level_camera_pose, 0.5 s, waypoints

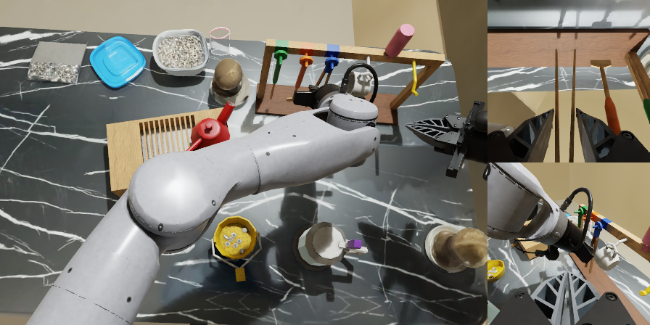R 325 582 256, -76 47 45, 51 0 86, 0. L 204 709 407, 6 70 71, -100 1 8, 25. Camera 854, 4 95 30, 100 -4 0
R581646314424547545551500586000 L551677352506570571400501508025

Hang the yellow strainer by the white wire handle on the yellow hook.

R574650309420550532533493594048 L549677339506570571400501508025
